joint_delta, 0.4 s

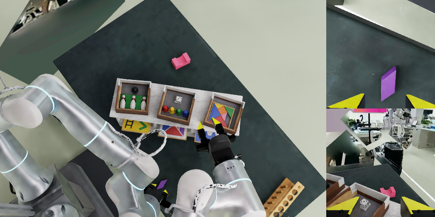R joints 38 -21 -20 104 32 55 -81, 666 -160 330, 31 89 -34, 94 -33 0, 40. L joints -46 -79 -2 77 63 20 71, 404 -230 71, 38 16 -91, -40 92 -1, 36. Camera 362 -313 1533, 17 23 -96, 81 -59 0

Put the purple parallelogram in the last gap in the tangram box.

R500500500500500500500501 L526470519496521531490499
